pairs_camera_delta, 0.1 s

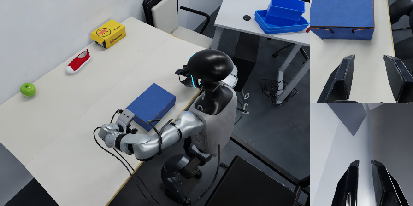R 119 -154 1098, -74 25 -63, 67 16 -72, 16. L -98 111 942, 46 1 89, 77 48 -41, 39. Camera 958, 0 -59 -81

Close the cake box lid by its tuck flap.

R: position x=+0 y=+0 z=+0 grip=+1 | L: position x=-3 y=-10 z=-2 rotation rx=+2.5 ry=-0.5 rz=+0.8 grip=+1
